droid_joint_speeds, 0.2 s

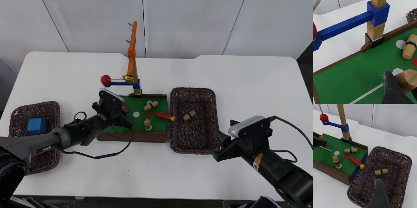R joints 38 34 -33 -24 36 24, 211 -212 319, 77 35 -53, 41 -91 -1, 49. L joints -29 97 -38 7 -17 -6, 356 97 161, 67 -41 -63, -51 -86 1, 23. Camera -20 -15 884, 48 -1 -88, -1 -100 1

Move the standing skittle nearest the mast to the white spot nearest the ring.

[0.00, 0.00, 0.00, 0.00, 0.00, 0.00, 0.50, -0.11, 0.38, -0.30, 0.05, 0.03, -0.13, 1.00]
